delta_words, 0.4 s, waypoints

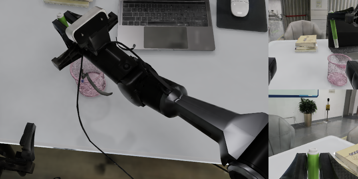R -145 484 400, -72 3 69, 69 -1 72, 13. L -254 536 192, 16 -2 99, 99 6 -16, 89. Camera 733, 0 89 45, 100 0 0

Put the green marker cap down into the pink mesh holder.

R right 7 down 84 near 7 tipaway 0 close 7
